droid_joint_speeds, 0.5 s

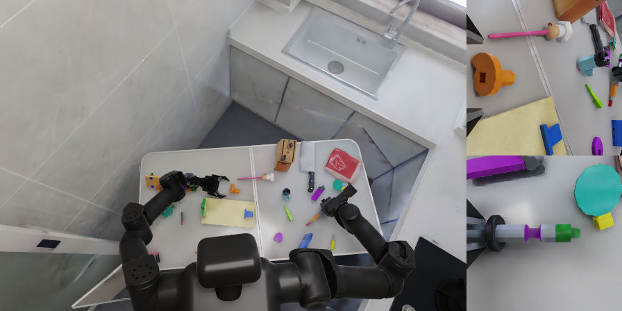R joints 21 -72 15 -97 -135 11 -50, 265 -496 29, 7 -12 -99, -83 -56 1, 18. L joints -46 28 -79 -60 12 -19 -46, 405 -3 47, -10 -76 -64, -94 29 -20, 68. Camera 76 -20 1373, 35 -2 -93, -8 -100 0

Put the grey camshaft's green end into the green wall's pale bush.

[0.26, -0.18, -0.18, -0.27, -0.15, -0.19, -0.04, 0.95, 0.00, 0.00, 0.00, 0.01, 0.00, -0.01, 0.00, 0.36]
